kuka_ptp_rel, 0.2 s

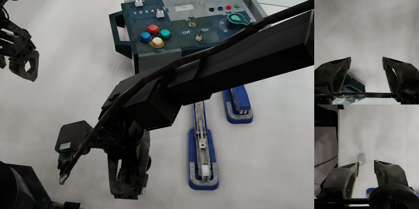R joints 71 29 14 -1 46 -20, 124 105 44, 1 0 -100, 100 4 1, 29. L joints 15 -17 50 -8 47 40, 253 338 163, 18 -5 -98, 33 94 2, 68. Camera -104 37 567, 60 7 -80, 11 -99 0

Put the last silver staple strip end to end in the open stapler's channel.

R: PTP_REL {A1 0.44, A2 0.49, A3 0.64, A4 -0.03, A5 -1.11, A6 0.49}
R: GRIP(29.0)
